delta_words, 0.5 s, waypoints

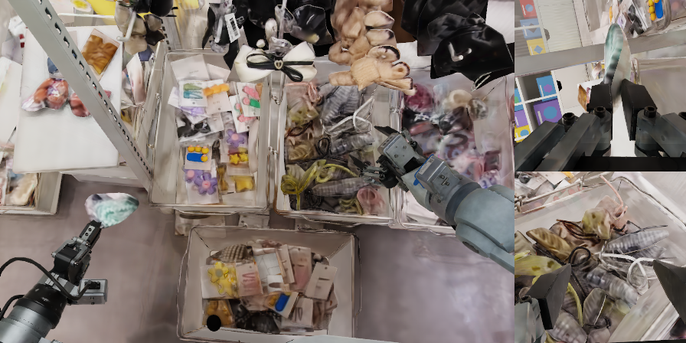R 207 839 359, -44 60 67, 67 -28 69, 72. L -273 806 199, 32 35 88, -20 93 -30, 9. Camera 1082, 0 94 34, 100 0 0

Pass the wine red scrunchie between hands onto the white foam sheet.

R right 125 down 27 away 75 tipnear 4 cw 24 tipleft 3 open 1 L left 65 up 3 away 109 tipaway 3 ccw 18 tipright 4 close 9
